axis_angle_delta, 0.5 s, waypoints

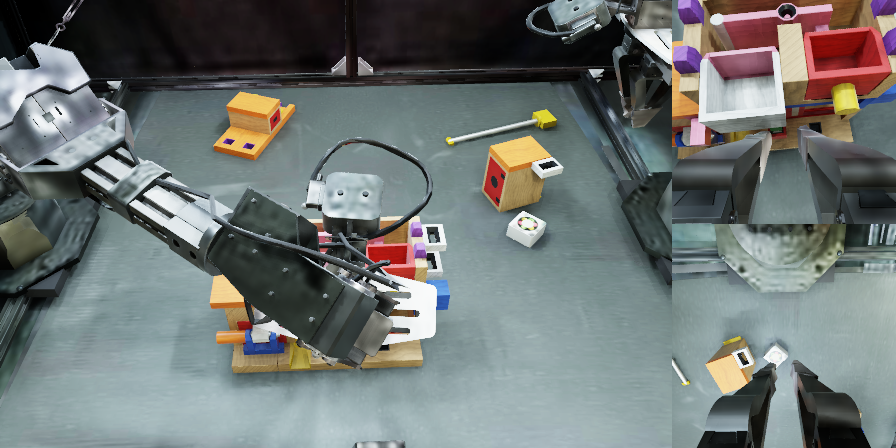R -3 -311 210, 0 0 -100, -100 1 0, 11. L -200 13 114, 65 -2 -76, -6 -100 -2, 18. Camera -562 8 586, 72 3 -70, 1 -100 -3

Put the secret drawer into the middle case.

right position: 0.0 0.0 0.0; rotation: -0.94 -0.33 0.06 0.1; gripper: 1.0
left position: 1.3 -0.1 0.8; rotation: -0.71 0.55 0.44 1.9; gripper: 1.9
